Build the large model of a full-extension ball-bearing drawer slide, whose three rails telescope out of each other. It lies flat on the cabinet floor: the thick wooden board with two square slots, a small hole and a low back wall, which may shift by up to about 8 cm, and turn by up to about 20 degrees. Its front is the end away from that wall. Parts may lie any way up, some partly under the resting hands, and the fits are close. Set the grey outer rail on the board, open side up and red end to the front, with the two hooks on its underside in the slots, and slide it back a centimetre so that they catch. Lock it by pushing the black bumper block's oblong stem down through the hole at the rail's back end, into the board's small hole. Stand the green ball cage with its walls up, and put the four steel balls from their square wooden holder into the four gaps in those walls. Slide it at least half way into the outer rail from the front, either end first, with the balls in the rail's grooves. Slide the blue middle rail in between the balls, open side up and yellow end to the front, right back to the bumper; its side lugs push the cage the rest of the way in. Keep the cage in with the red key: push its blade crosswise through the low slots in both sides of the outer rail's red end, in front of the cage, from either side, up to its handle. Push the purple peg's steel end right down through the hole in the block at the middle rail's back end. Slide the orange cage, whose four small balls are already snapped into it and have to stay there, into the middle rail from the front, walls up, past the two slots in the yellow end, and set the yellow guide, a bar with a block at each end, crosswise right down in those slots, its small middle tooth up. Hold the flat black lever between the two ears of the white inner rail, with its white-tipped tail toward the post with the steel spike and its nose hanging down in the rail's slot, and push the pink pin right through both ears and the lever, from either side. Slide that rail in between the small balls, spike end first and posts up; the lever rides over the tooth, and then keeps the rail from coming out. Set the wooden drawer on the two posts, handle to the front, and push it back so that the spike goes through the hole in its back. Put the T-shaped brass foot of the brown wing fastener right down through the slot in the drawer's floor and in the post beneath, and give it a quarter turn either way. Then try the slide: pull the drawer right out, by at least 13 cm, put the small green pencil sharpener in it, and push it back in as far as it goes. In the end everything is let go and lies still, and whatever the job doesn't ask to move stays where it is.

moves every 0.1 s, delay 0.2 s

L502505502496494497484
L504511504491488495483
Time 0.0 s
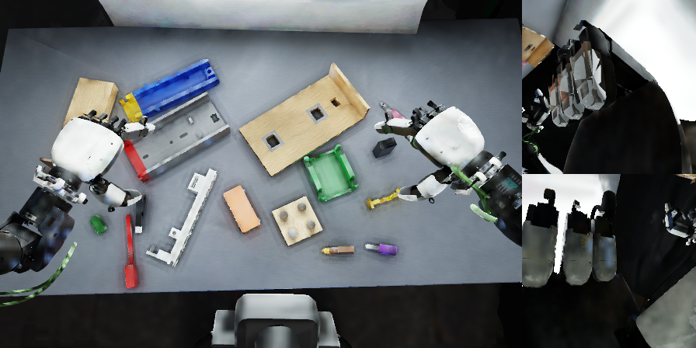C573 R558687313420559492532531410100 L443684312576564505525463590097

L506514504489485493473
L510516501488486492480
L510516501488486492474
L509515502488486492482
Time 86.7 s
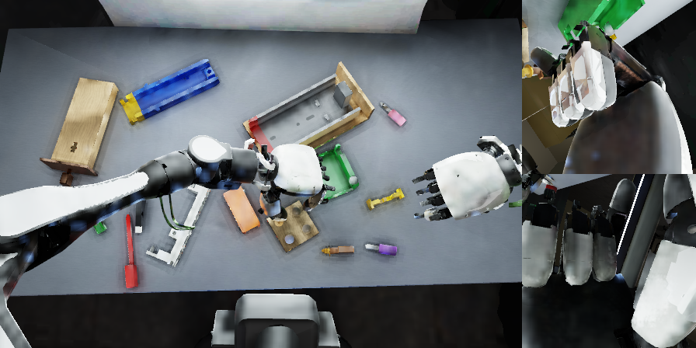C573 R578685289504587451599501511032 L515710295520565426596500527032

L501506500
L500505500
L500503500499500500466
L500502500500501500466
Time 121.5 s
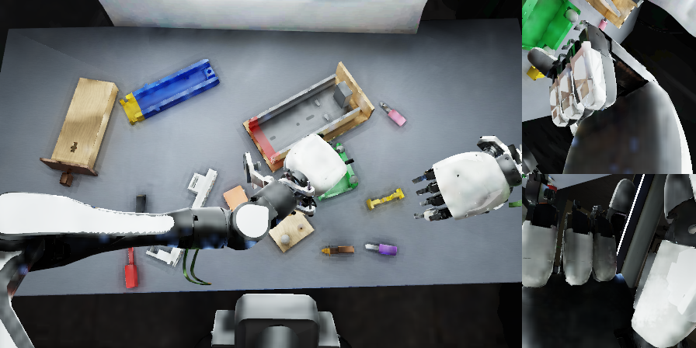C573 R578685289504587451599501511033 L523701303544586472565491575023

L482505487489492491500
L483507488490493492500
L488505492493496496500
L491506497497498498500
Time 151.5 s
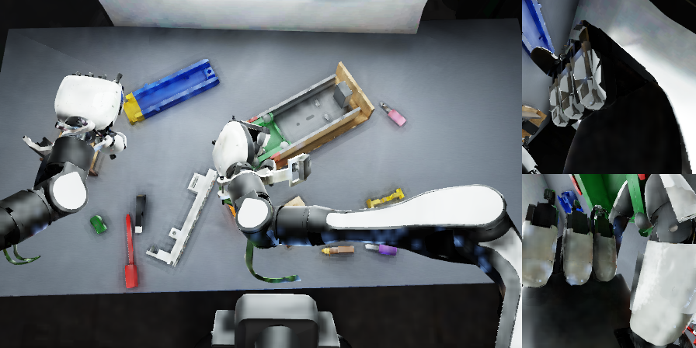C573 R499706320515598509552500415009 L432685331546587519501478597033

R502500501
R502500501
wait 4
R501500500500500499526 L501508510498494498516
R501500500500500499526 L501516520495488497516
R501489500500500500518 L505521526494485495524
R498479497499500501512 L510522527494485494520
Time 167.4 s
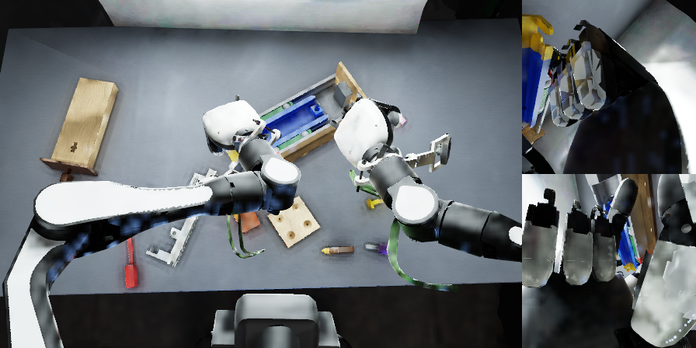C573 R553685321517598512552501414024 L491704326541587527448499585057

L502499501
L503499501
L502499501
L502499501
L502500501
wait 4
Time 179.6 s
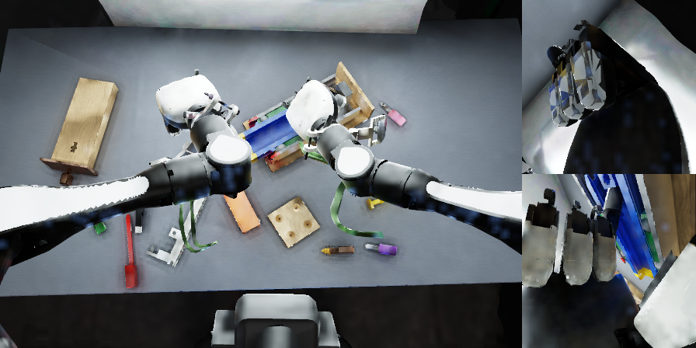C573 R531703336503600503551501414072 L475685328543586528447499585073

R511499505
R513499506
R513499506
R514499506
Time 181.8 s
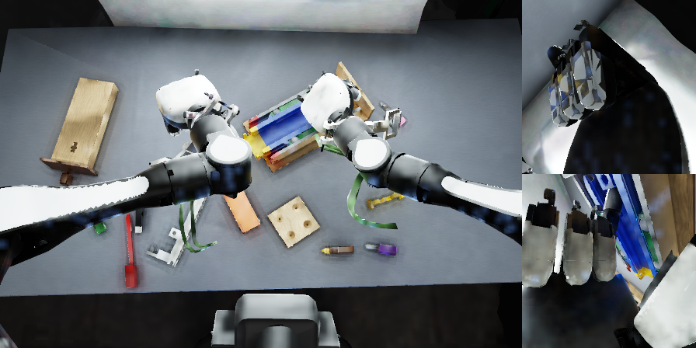C573 R538703339502600503550502414072 L475685328543586528447499585073

R496496498 L470501500
R496496498 L468500501
R496492499 L462500501501499501500
R496488500 L461500501
R495490500 L470501500
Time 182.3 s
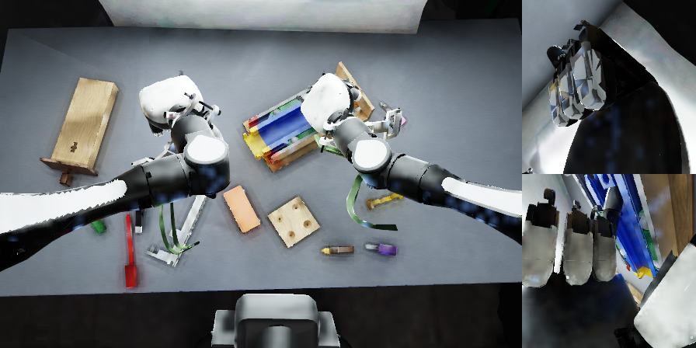C573 R538702339504600504551501414072 L467685328543586527448499585073

R484489490500497501500 L481499501
R471486481501492500500 L492499501
R468488480501492501500
R466493478501491501496
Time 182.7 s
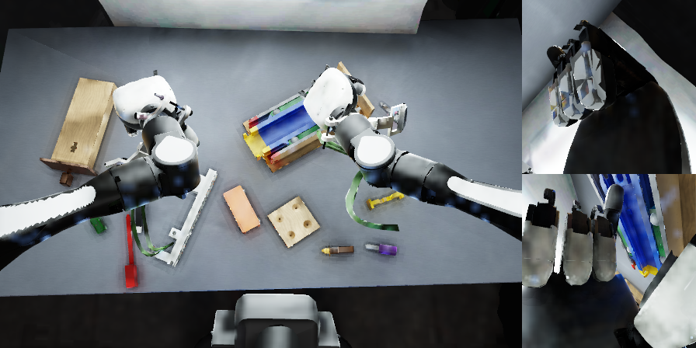C573 R539697339506600506551502414072 L457685328543586528447498585073

R464496476502489500500
R461497474502488500500
R467500479501490501500
R467501478501490500500
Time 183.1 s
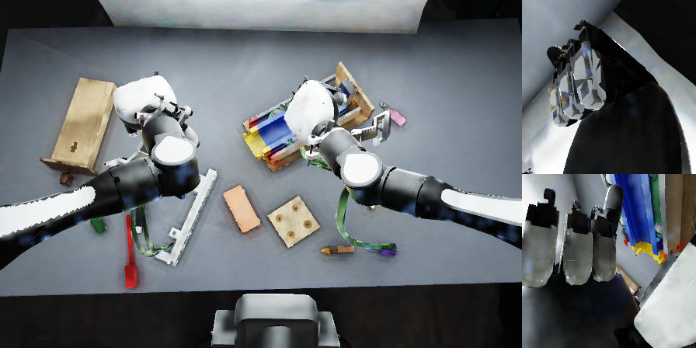C573 R529693332507599510559504419072 L458685328543586528448498585073

R465500476502490499500
R461499473502488500500
R466501477501490501500
R467501477501490500493
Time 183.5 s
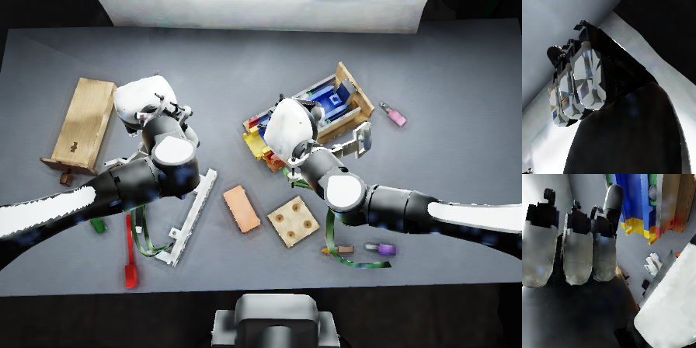C573 R520693326508599515567506426072 L458685328543586528448498585073

R465500475502489499493
R460500472502488499495
R466502476500490501500
R466502476500490501494
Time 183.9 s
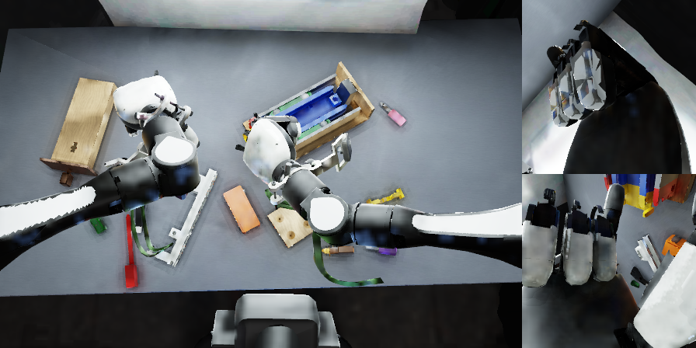C573 R510692319509598520575507434068 L458685328543586528448498585073

R465500474502489500494
R461500471503488499500
R467501476501490500500
R466502474500490501494
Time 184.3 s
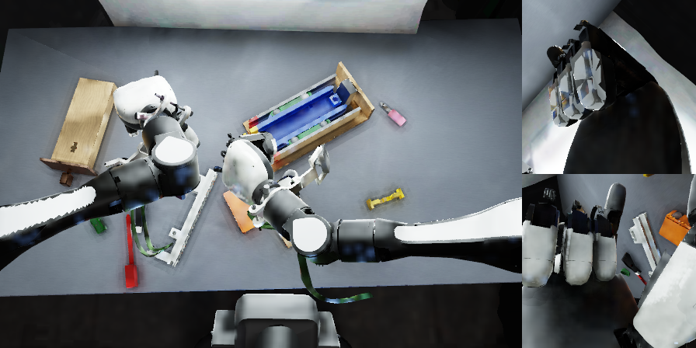C573 R501692313509596525582507443063 L458685328543586528448498585073

R464501473502489500494
R462501471502489500500
R467501474500490501500
R467501474500490500495
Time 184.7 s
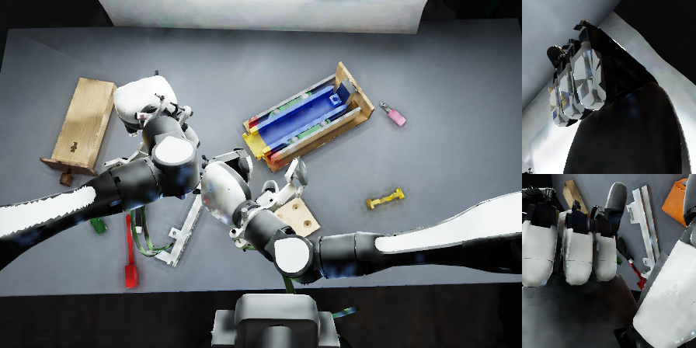C573 R491692306508595530588507453058 L458685328543586528448498585073

R464501473502489499495
R461501469502488500500
R469502473499490501500
R469501474500490501495
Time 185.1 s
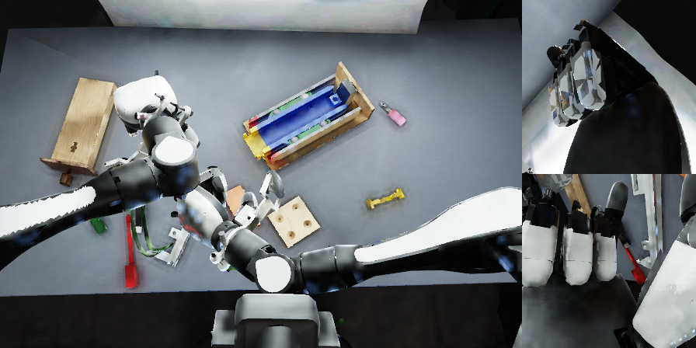C573 R481692299507594535593507463054 L458685328543586528448498585073

R465500474502489499495
R462501471502489499500
R468501474500491501500
R469502473500491500495
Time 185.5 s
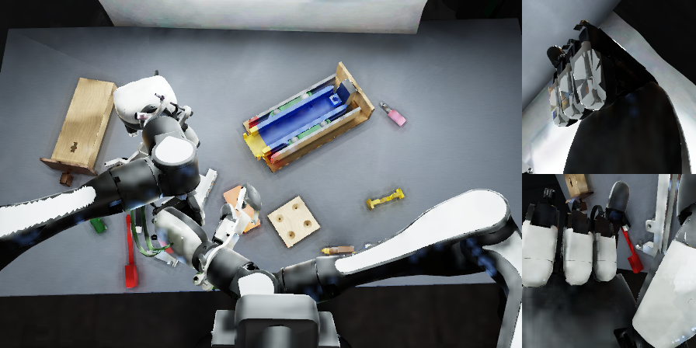C573 R472692292505592539596506474050 L458685328543586528448498585073

R466503471501489499495
R463503469501488499500
R470503473499490500500
R470504472499491501500
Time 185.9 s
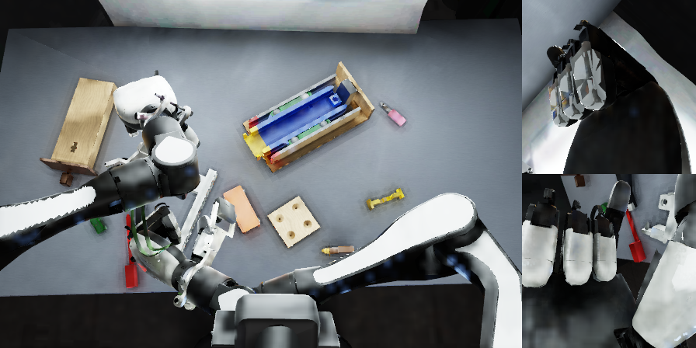C573 R462693286503590544599504485046 L458685328543586528448498585073

R467505472501490500500
R464507470502488499500
R470503473500490500500
R471506472500491500495
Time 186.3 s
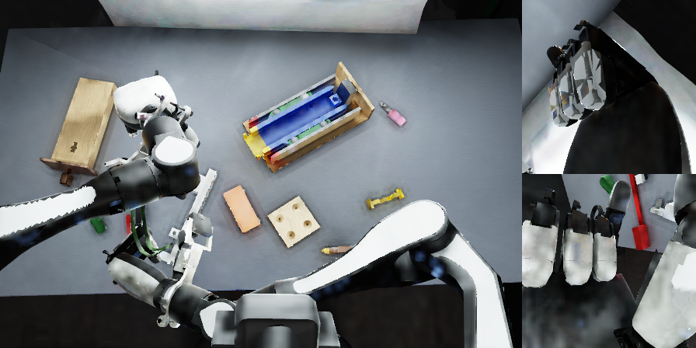C573 R453695279500589546600502495046 L458685328543586528448498585073

R469508473501490500495
R469511472501490499500
R472507473500491500500
R479509478499493501500
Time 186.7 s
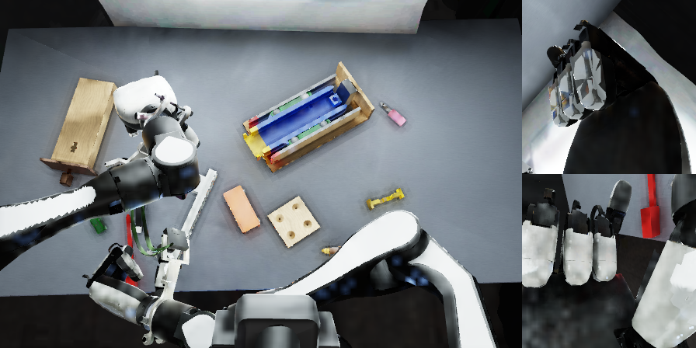C573 R444698273497587549600500506042 L458685328543586528448498585073

R485511484500495501500
R489512488500496500500
R490509489499497500500
R490506489499497501500
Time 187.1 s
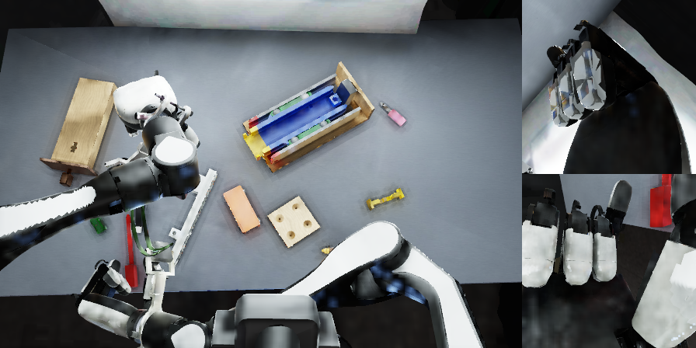C573 R438703268495586551599499512042 L458685328543586528448498585073

R491505489499497501500
R491505489499497501500
R491505490499497501500
R491505490499497501500
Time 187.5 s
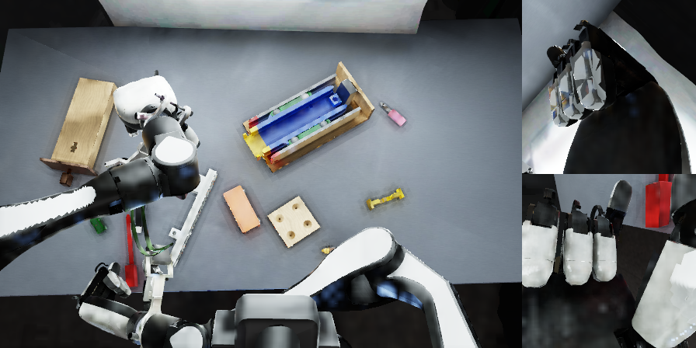C573 R437706267495586551599498513042 L458685328543586528448498585073

R493502490499497501500
R494500491
R494498492
R494498492
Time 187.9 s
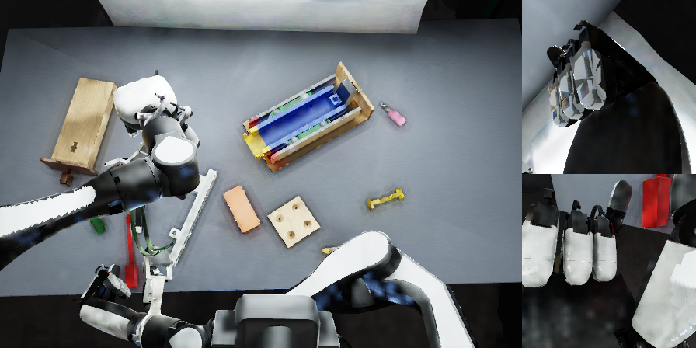C573 R436708267494586551599498514042 L458685328543586528448498585073

R494498492
R494498492
R495498494
R497498496
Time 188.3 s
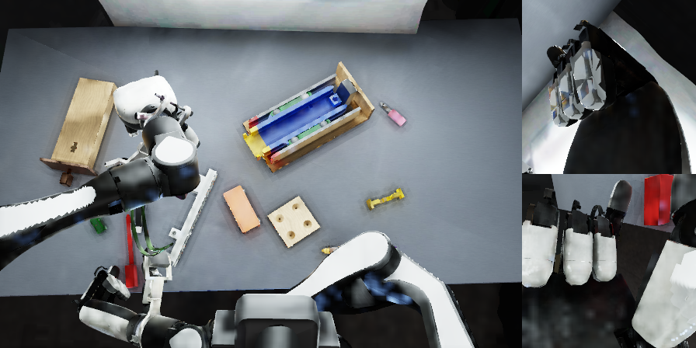C573 R436708266494586551599499515042 L458685328543586528448498585073

hold
hold
hold
R500504499
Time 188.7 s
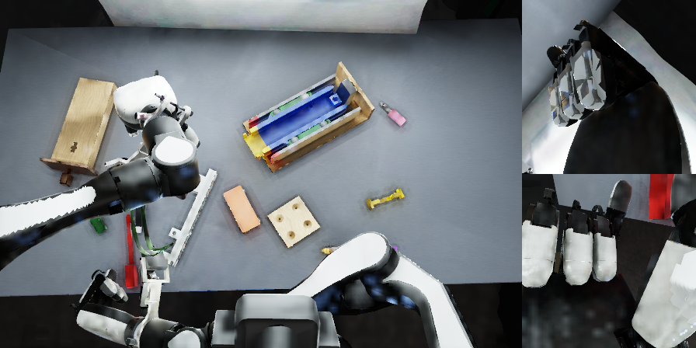C573 R435708265493586550599499516042 L458685328543586528448498585073

R500509497
R500511497
R500511498
R500508500
R500507500
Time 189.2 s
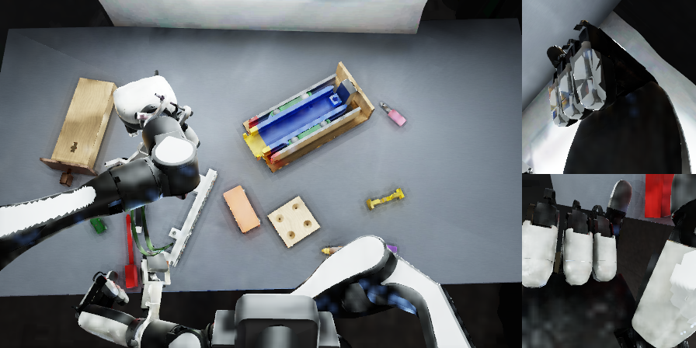C573 R435710264493586550599500516042 L458685328543586528448498585073

R500508500
R500510499
R500506499
R500503500500500500460
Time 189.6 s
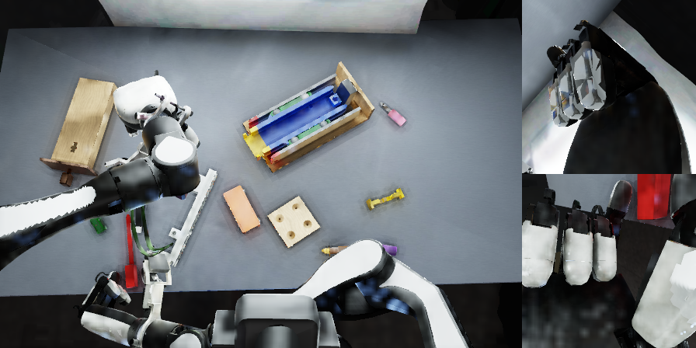C573 R435713264492586550599500516042 L458685328543586528448498585073

R500500500500500500460
R500500500500500500477
R500500500500500500488
R500501500500500500488
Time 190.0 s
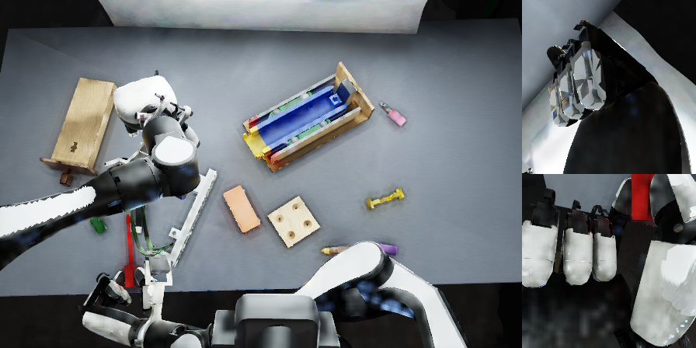C573 R435714264493586550599500516016 L458685328543586528448498585073

R500501500500500500488
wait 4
R500488500 L502499501
R500477500 L503499502500501499500
R505468506499499500490 L502499502
R510464513
R514471518499500499490
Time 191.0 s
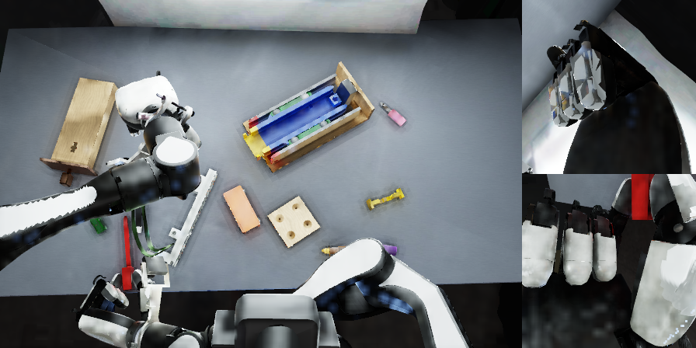C573 R434709262492587549598499517016 L459685328544586527449499586073

R521480524500499498490
R527485527499497498490
R530488530499497497490
R534492532500498497490
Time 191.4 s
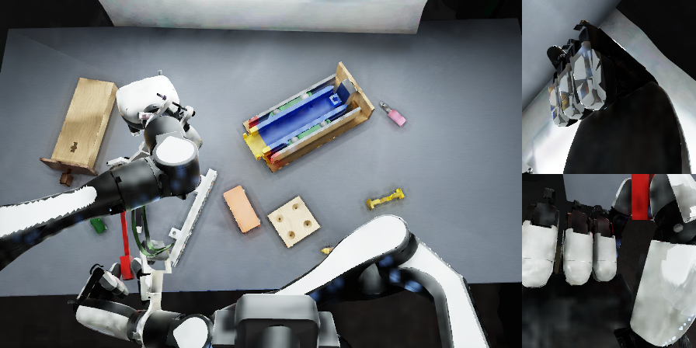C573 R438699267491587549598498521016 L459685328544586527449499586073

R536495531499498498490
R537497528499497498490
R539498527500497498490
R540498526500498499490
